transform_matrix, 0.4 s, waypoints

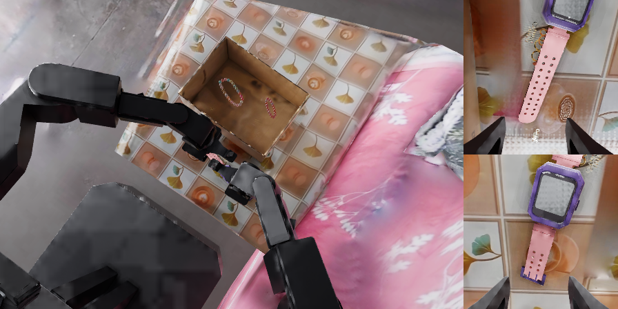R 425 -196 66, 0 1 -100, 100 3 0, 46. L 462 -40 71, 0 -4 -100, -100 -2 0, 48. Camera 344 -215 947, 16 11 -98, 55 -84 -1
right matrix: -0.032 0.999 -0.004 0.425 0.999 0.033 0.009 -0.196 0.009 -0.004 -1.000 0.066; gripper: 0.046
left matrix: 0.019 -1.000 0.003 0.462 -0.999 -0.019 -0.040 -0.040 0.040 -0.002 -0.999 0.071; gripper: 0.048

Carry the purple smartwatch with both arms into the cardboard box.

right matrix: -0.031 1.000 -0.003 0.426 1.000 0.031 0.005 -0.197 0.005 -0.003 -1.000 0.004; gripper: 0.047
left matrix: 0.018 -1.000 0.003 0.464 -0.999 -0.018 -0.033 -0.041 0.033 -0.002 -0.999 0.006
